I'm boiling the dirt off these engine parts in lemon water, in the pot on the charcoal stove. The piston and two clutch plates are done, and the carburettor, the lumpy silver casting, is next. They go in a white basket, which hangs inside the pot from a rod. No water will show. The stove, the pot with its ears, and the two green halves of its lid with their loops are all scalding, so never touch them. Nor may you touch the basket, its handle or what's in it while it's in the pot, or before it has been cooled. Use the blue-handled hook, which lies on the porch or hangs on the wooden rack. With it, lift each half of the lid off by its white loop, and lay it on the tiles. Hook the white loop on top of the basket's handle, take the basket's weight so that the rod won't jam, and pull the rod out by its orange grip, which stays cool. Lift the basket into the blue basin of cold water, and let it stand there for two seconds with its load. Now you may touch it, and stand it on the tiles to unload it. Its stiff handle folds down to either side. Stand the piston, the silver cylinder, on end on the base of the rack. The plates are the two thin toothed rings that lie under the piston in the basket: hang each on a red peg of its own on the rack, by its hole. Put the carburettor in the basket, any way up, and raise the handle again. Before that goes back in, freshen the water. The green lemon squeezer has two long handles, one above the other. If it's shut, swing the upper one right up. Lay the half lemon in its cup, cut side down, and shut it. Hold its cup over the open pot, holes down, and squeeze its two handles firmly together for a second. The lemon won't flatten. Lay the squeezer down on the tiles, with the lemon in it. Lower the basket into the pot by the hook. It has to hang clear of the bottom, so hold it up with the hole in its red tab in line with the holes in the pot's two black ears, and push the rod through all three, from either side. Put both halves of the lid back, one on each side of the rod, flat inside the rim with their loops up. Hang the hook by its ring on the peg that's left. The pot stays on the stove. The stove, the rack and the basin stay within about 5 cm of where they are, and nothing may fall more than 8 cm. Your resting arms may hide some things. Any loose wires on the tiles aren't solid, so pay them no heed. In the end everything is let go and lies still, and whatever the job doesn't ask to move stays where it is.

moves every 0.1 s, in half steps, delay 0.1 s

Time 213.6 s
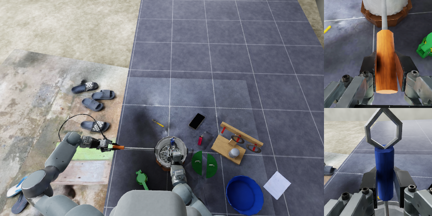C561 R513768346489519597599500512020e579756200 L428808346582558502497509400022e369715270

L566500492
L562500493
L554498495
L546498495e505516495
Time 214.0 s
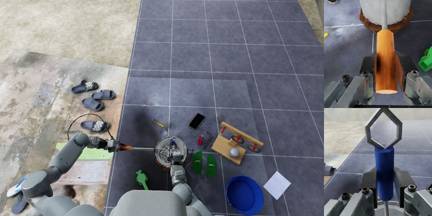C561 R513768346489519597599500512020e579756200 L440808345582558502497508400022e369716270

L538500495e505516495
L536498497
L529498499
L520498499
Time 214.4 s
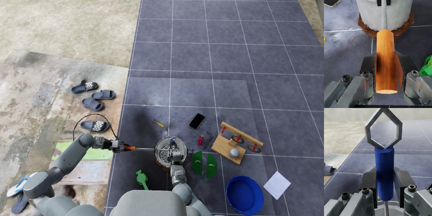C561 R513768346489519597599500512020e579756200 L447808344582558502497507400022e370718269

L510500500
L506500499
L506500499
L504500499
L504500499
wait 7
